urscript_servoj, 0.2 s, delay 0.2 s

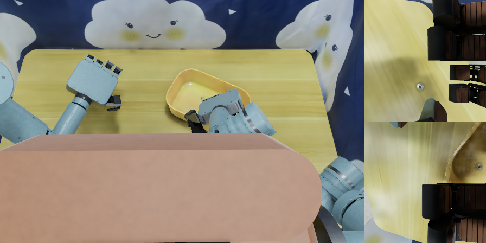R joints 136 -103 -131 -84 -18 95 15, 354 -133 71, -58 -30 -76, -78 47 41, 144, tips -78 -43 124, -125 -203 92, -100 -217 86, -14 -81 61, 5 -92 53. L joints -9 107 -125 101 -3 -91 59, 497 195 79, 16 31 -94, 99 -2 16, 20, tips -72 82 100, -70 109 105, -48 122 106, -12 82 61, 8 92 53. Camera 8 -14 846, 44 -2 -90, -1 -100 1
servoj([2.3741, -1.7988, -2.2835, -1.4639, -0.3119, 1.6497, 0.2661]) # right
rq_move(1) # right
set_thumb([-0.078, -0.043, 0.124]) # right
set_index([-0.125, -0.203, 0.092]) # right
set_middle([-0.100, -0.217, 0.086]) # right
set_ring([-0.014, -0.081, 0.061]) # right
set_little([0.005, -0.092, 0.053]) # right
servoj([-0.1616, 1.8632, -2.1886, 1.7667, -0.0491, -1.5857, 1.0296]) # left
rq_move(220) # left
set_thumb([-0.072, 0.082, 0.100]) # left
set_index([-0.070, 0.109, 0.105]) # left
set_middle([-0.048, 0.122, 0.106]) # left
set_ring([-0.012, 0.082, 0.061]) # left
set_little([0.008, 0.092, 0.053]) # left

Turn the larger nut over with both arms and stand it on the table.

servoj([2.3716, -1.7961, -2.2842, -1.4572, -0.3063, 1.6390, 0.2665]) # right
set_thumb([-0.079, -0.043, 0.124]) # right
set_index([-0.125, -0.204, 0.092]) # right
set_middle([-0.101, -0.217, 0.086]) # right
set_ring([-0.014, -0.081, 0.062]) # right
rq_move(217) # left
set_index([-0.070, 0.108, 0.105]) # left
